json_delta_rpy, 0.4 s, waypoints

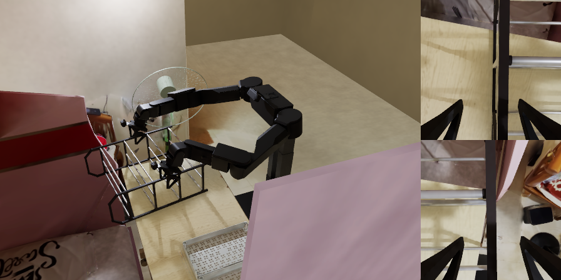R 813 -223 163, 40 7 -91, 14 -99 -1, 70. L 757 188 164, 41 8 -91, 16 -99 -1, 69. Base. Camera 1068 1521 1331, -31 -77 -56, -93 37 0

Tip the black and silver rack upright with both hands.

{"right": {"position": {"x": 6.0, "y": 0.2, "z": -5.8}, "rotation": {"roll": -0.2, "pitch": -0.3, "yaw": 0.0}}, "left": {"position": {"x": 2.0, "y": -1.1, "z": -15.9}, "rotation": {"roll": -0.4, "pitch": 0.7, "yaw": -0.1}, "grip": 0.70}, "base": {"forward": -0.1, "left": 0.0, "turn_left": 0.0}}
